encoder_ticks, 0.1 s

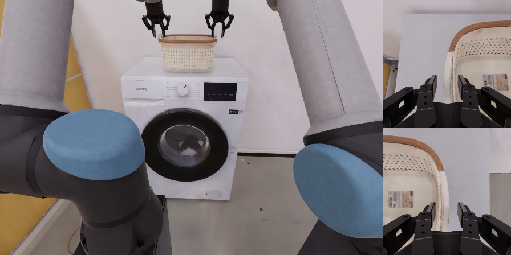R joints -169 -43 39 -102 -93 10, 829 30 1022, 28 0 -96, 0 -100 0, 34. L joints -185 -56 66 -126 -88 -5, 831 323 1020, 44 0 -90, 1 -100 0, 34. Camera -211 109 1114, 85 4 -52, 5 -100 0
120,1561,2497,883,991,2162,34,-58,1416,2799,612,1050,1995,34

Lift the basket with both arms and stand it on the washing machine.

122,1539,2500,902,991,2164,52,-60,1382,2818,627,1051,1993,53
